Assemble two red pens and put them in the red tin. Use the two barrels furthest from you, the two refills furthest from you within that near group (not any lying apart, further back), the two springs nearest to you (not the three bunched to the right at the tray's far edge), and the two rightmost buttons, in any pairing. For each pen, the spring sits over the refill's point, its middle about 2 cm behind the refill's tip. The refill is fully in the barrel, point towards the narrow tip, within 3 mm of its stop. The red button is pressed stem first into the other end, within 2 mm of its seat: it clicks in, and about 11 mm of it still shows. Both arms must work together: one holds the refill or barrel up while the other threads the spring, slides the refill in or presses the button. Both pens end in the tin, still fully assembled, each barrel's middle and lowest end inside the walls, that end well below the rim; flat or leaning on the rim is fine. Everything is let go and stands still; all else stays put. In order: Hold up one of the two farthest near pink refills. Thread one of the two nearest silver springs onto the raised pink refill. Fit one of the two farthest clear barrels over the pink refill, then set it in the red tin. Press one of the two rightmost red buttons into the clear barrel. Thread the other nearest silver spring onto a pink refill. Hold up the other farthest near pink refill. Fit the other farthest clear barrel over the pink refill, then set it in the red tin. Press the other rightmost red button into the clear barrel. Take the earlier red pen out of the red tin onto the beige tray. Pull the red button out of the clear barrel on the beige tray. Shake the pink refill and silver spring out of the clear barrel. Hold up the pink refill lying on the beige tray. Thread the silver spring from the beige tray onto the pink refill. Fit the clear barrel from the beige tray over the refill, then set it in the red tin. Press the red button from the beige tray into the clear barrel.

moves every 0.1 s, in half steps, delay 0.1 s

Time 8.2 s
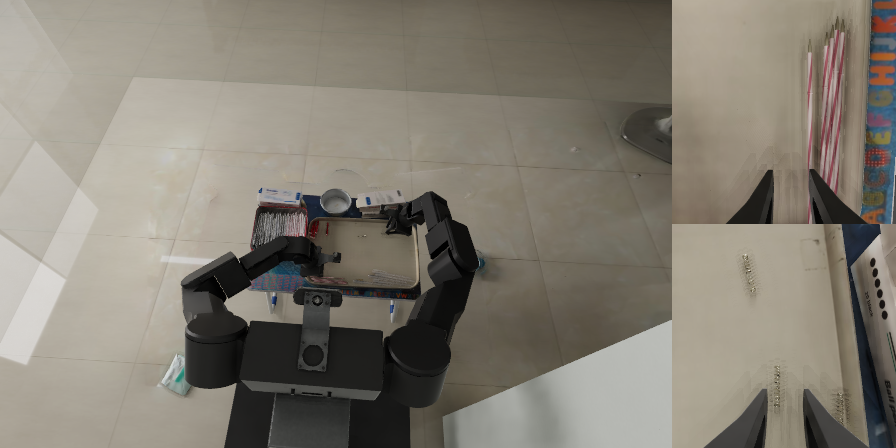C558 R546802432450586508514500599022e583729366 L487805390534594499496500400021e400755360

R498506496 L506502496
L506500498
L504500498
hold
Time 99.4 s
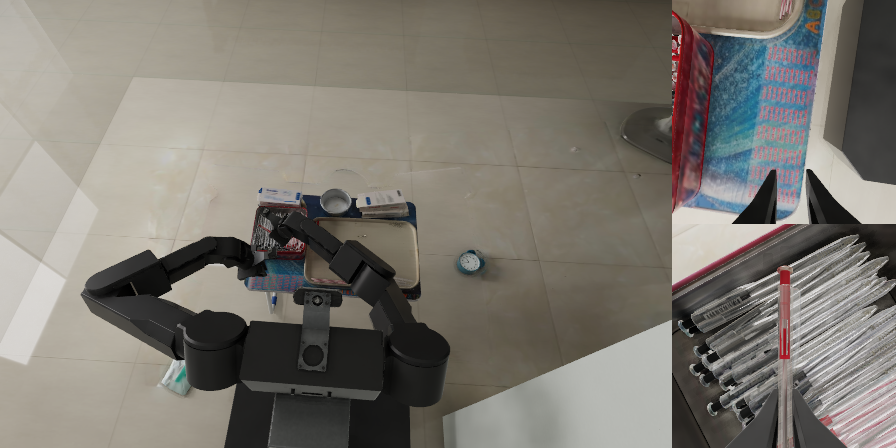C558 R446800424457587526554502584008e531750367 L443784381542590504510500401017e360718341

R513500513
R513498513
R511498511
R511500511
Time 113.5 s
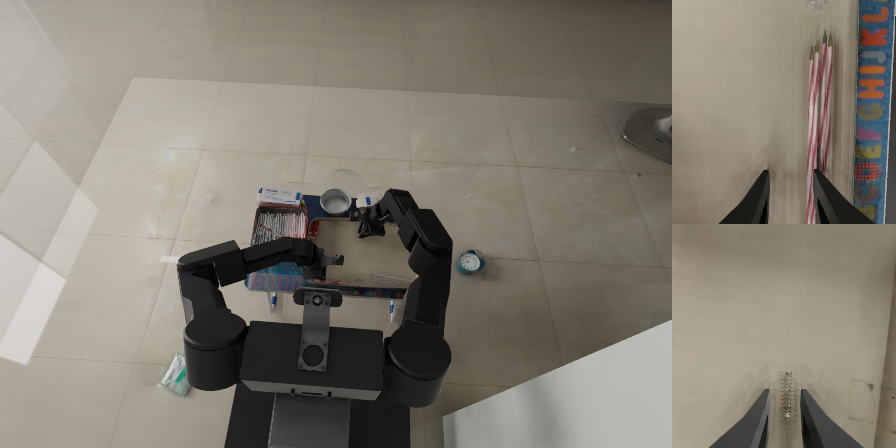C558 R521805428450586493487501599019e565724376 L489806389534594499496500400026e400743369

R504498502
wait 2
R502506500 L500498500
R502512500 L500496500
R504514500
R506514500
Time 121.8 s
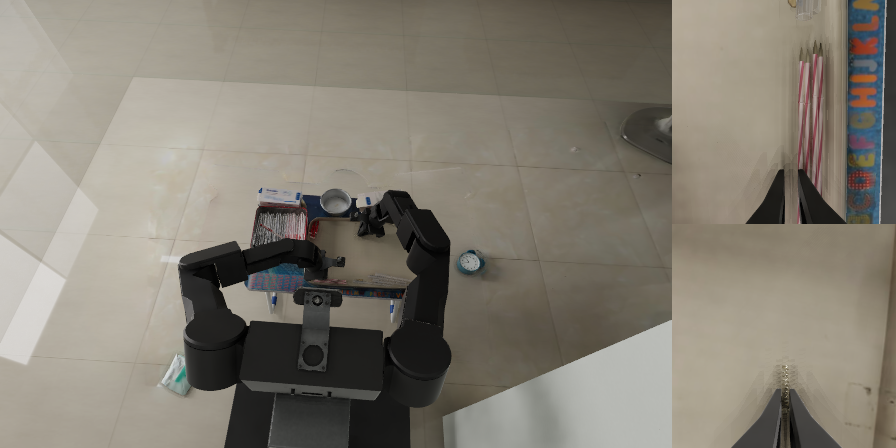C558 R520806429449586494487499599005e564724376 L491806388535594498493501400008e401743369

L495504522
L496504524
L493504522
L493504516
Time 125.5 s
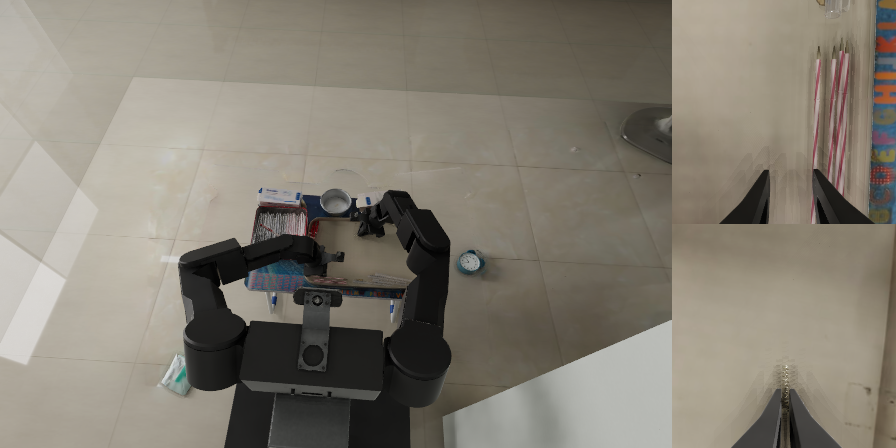C558 R520806429449586494487499599005e564724376 L490806391535594499496501400026e401742369

L500508496
L500508496
L500508496
L500508496
L500508496
L500508496
L500506496
L500508496
L500508496
L500508496
L500506498
L500504502
L500504502498502502495
L502504500498500502495
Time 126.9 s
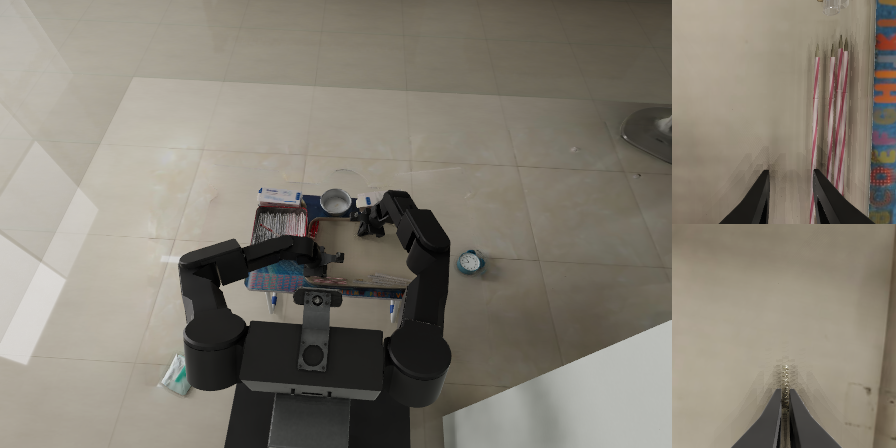C558 R520806429449586494487499599005e564724376 L490806391535594499495501400025e401743369

L500504502498498500490
L498504502498498500490
L496504500498498502491
L496504502498498502494
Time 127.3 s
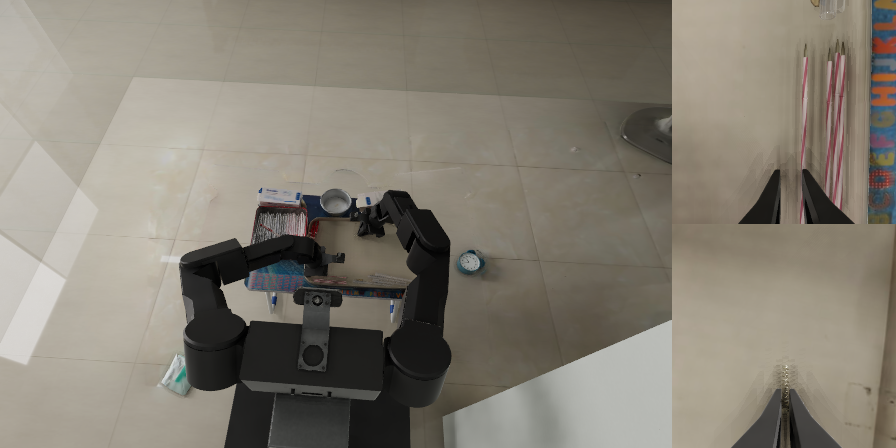C558 R520806429449586494487499599005e564724376 L491806391536593498494500400010e401743370

L496504502
L496504502
L496504502
L496504502
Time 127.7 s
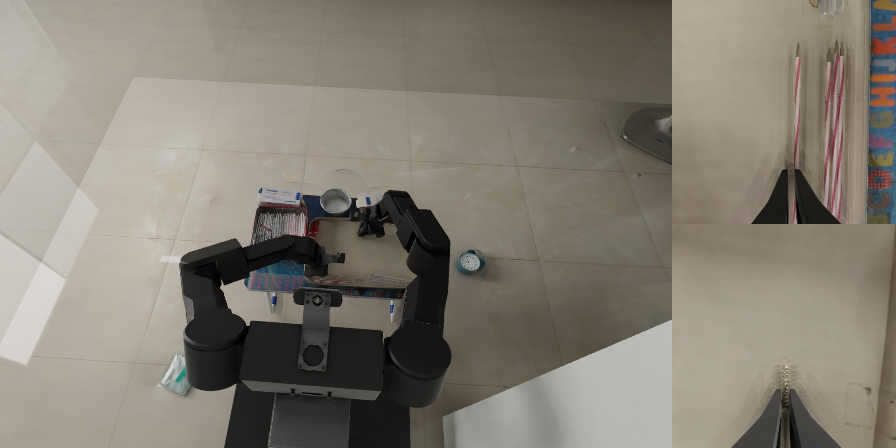C558 R520806429449586494487499599005e564724376 L491806391535593498494500400004e402743370

L494504502
L494496502
L494490500
L496482500
L502474500
L502476500
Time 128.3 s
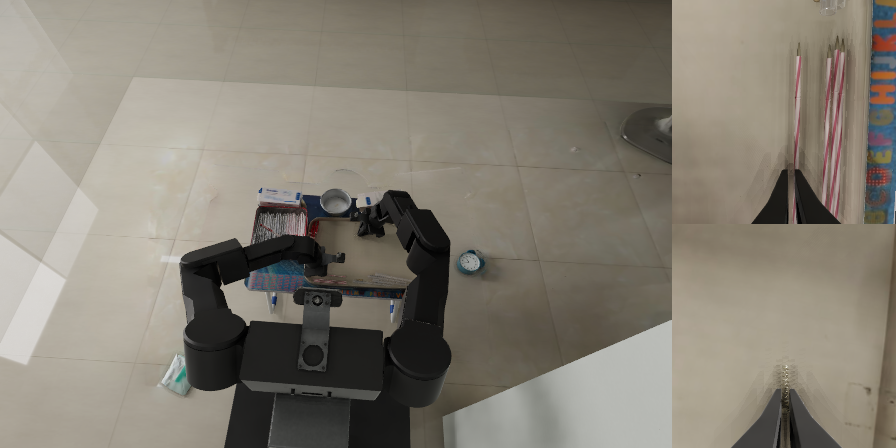C558 R520806429449586494487499599005e564724376 L490806390533594497496499400004e402743370

L504478502
L502480504
L502480504
L502480506
L502480504
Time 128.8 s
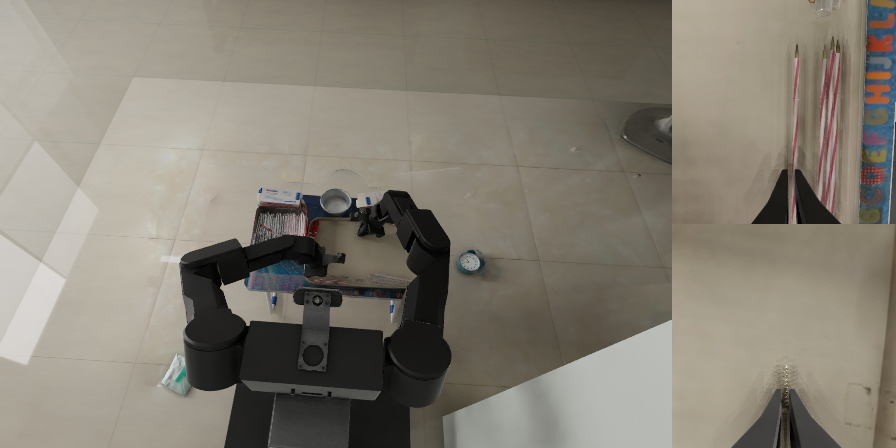C558 R520806429449586494487499599005e564724376 L490805390534594497495498400004e401743370

L500484506
L498490504
L500494504
L500496502
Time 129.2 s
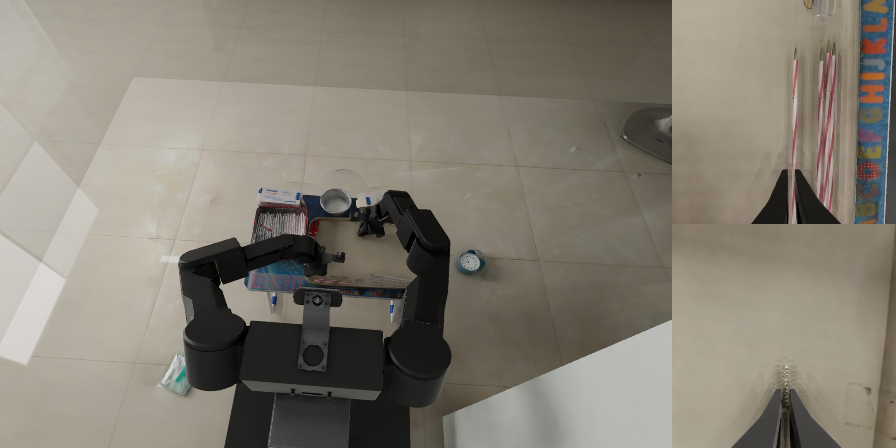C558 R520806429449586494487499599005e564724376 L490804390534594498495499400004e401742370

L502496502
hold
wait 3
L500506498500500500517
L502512496500500500517
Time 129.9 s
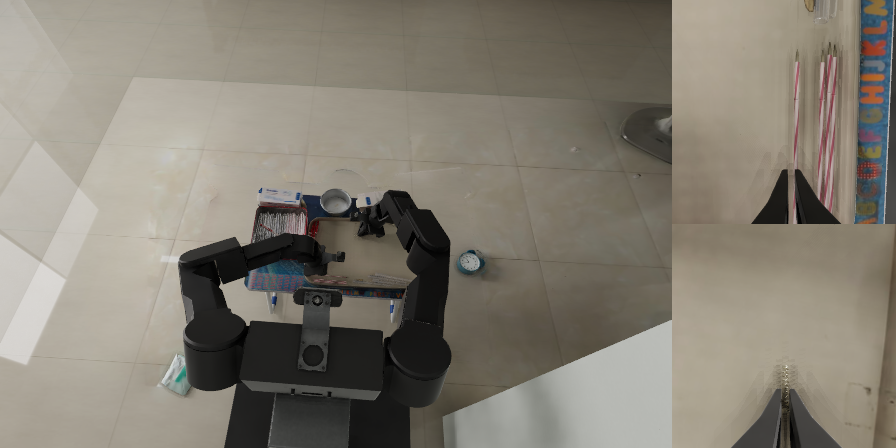C558 R520806429449586494487499599005e564724376 L490803390534594498495499400011e401742370

L500516496500500500510
L500520494
L498522494
L497526492
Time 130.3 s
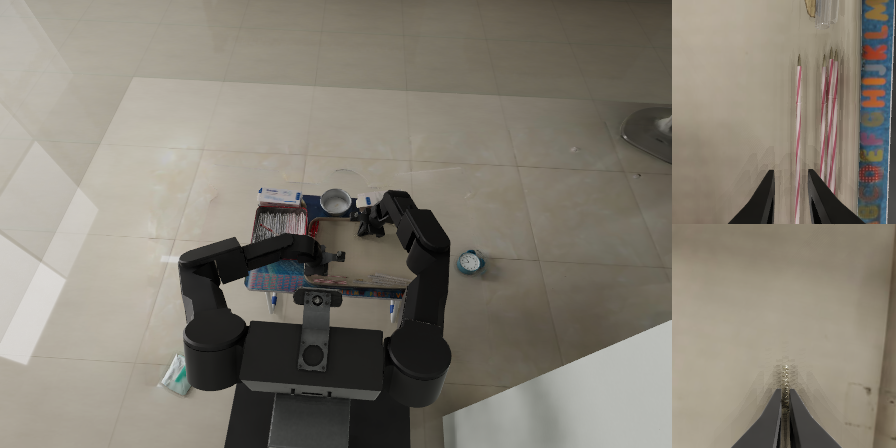C558 R520806429449586494487499599005e564724376 L491803391536593499495500400020e401742370

L497530492
L497526492
L497522492
L499518492
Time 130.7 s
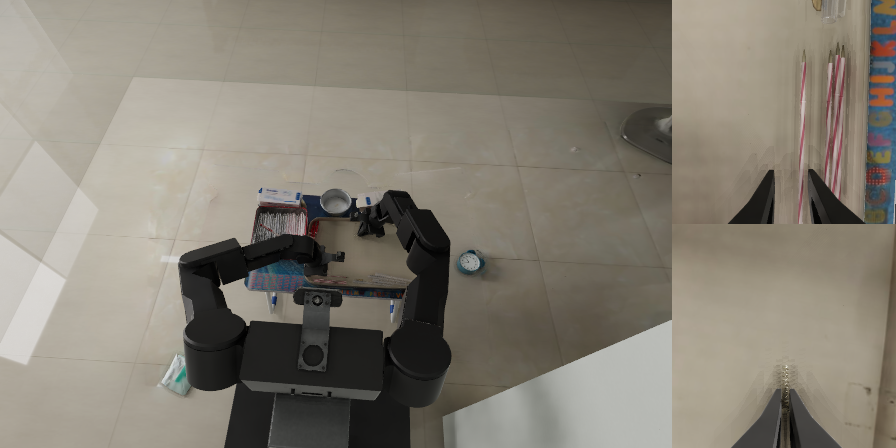C558 R520806429449586494487499599005e564724376 L491804391536593499496500400020e401742369

L499520490
L497518490
L497518490
L499514492
L500508496
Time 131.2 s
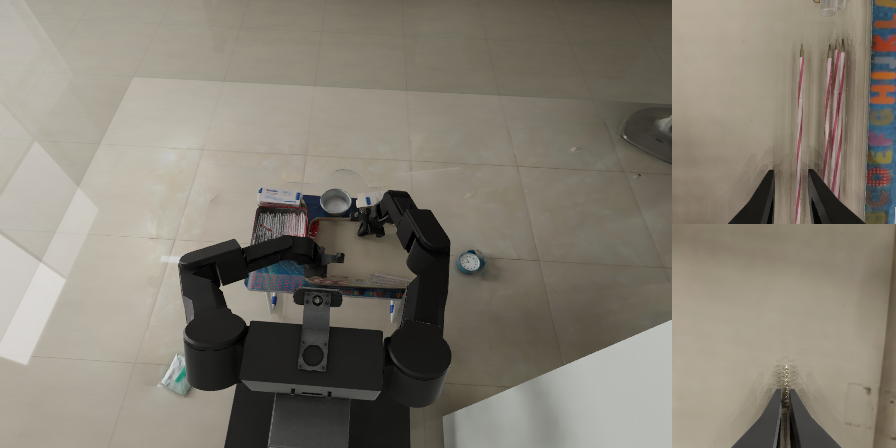C558 R520806429449586494487499599005e564724376 L490806390535594498496500400020e401743369

L502504498
L502506498
L502504498
L502504498
L502504498
L502504498
L502504498
L502504498
L502504498
L502504498
L502504498
L502502498
L502502498500502502495
L502502498500502500495
L504502498500500500491
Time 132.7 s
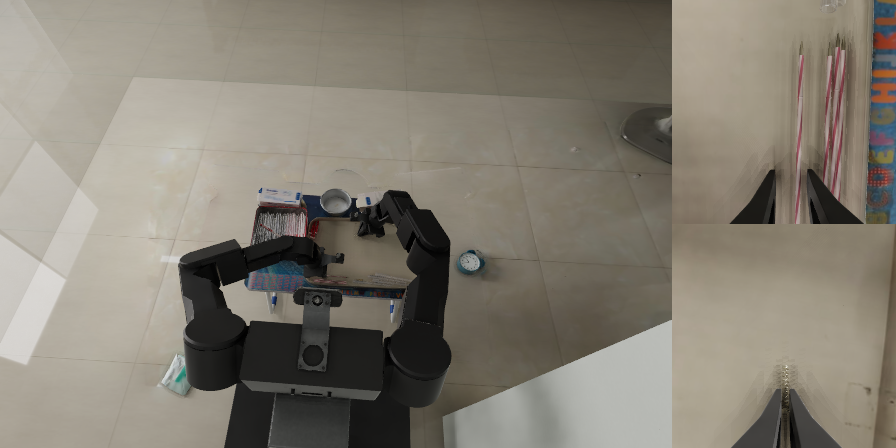C558 R520806429449586494487499599005e564724376 L490806391535594499496500400016e401743369

L502502494500502502492
L504502494500502500494
L504502494500502500495
L502502494
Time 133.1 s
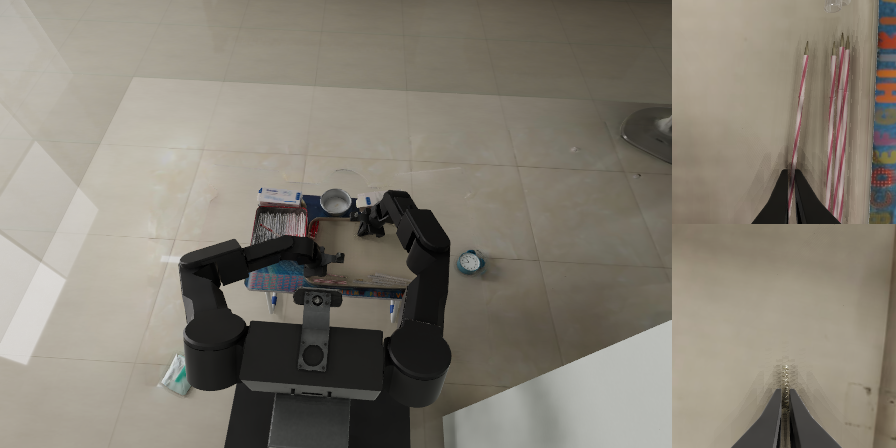C558 R520806429449586494487499599005e564724376 L490806391535594499496501400001e401743369

L502502494
L504502494
L504502494
L502502494498500500505
L502502494
L502502496
L502502496
L502502496
L502502494
L502502494
L502502496
L502502496
L502502496
L502502494
L502502494
L502502496
R502482498 L502486496
R502464498 L502468498
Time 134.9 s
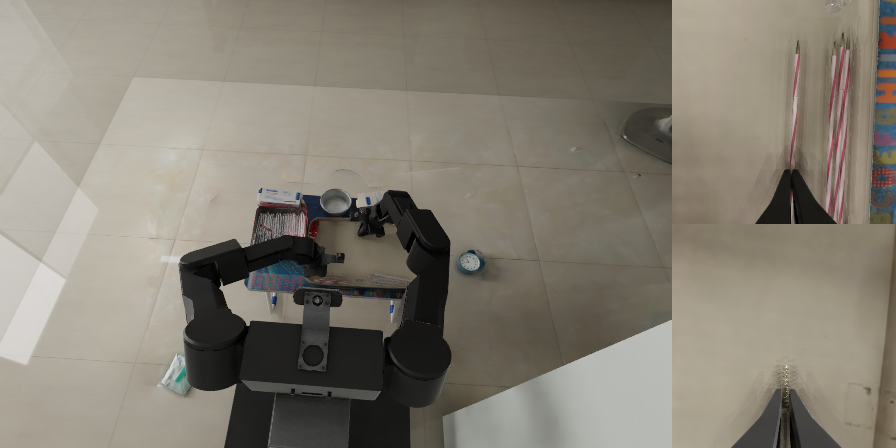C558 R521806429451587494488500599005e567724375 L490806390533594499496500400001e401743369

R502454500514498505500 L501448522502490498500
R486446505531496510500 L502430554504476496500
R474450496527492512500 L500432562506478496500
R469454492525490512500 L501448578508480495500
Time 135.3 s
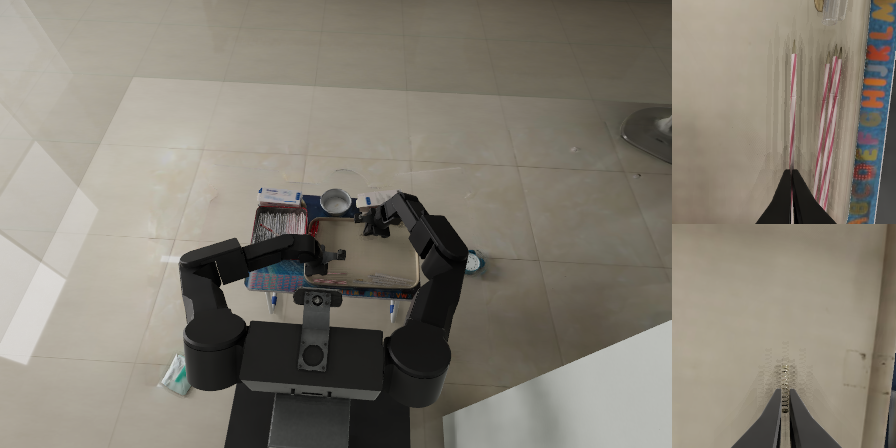C558 R526803427452588504488490599005e578726369 L490800393532595499504498400001e402742370

R468452500529490512500 L502468584506474496500
R474450496527490510500 L500476590506472498500
R485456489533492508500 L496476564504484498500
R481456485539492511500 L497476540504492498500
